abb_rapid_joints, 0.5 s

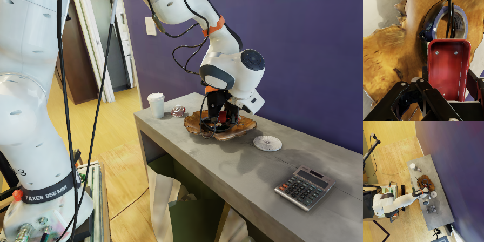R joints 5 28 3 -117 61 141 -22, 603 184 91, 13 59 -80, 31 74 60, 51. Camera 193 -520 501, 26 85 -45, 94 -34 -9
MoveAbsJ [5.3,27.7,3.4,-116.7,61.5,141.4,-21.7], vmax, fine, tool0;
g_MoveTo 51.2;

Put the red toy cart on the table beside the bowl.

MoveAbsJ [5.5,21.7,1.4,-119.3,56.7,138.4,-16.5], vmax, fine, tool0;
g_MoveTo 11.0;
